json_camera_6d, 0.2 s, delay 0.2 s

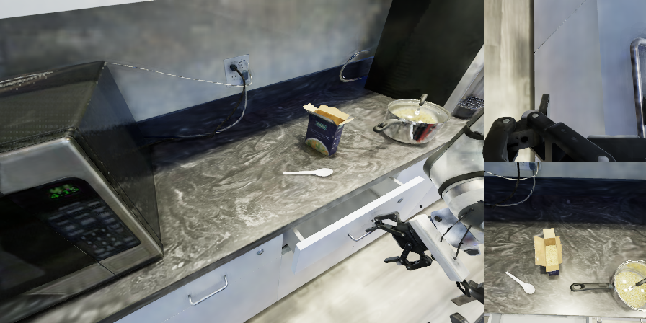R 406 255 595, -52 52 68, -39 -85 35, 88. Camera 464, -9 -74 -66
{"arm": {"position": [0.406, 0.255, 0.595], "rotation": [-0.762, 0.085, -0.643, -0.390, -0.852, 0.350], "gripper": 0.088}}

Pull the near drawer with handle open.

{"arm": {"position": [0.430, 0.279, 0.526], "rotation": [-0.761, 0.077, -0.644, -0.428, -0.806, 0.409], "gripper": 0.088}}
